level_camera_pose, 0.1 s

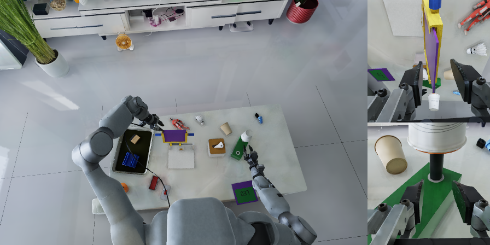R 441 1384 450, -6 38 92, 100 0 7, 36. L -135 1144 489, 49 87 -5, -7 9 99, 32. Camera 1474, -1 91 42, 100 1 0
R610846362494538592600500507036 L466786372549587495493509599032

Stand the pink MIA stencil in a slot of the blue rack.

R610846362494538592600500506036 L468785373550586492494512599032
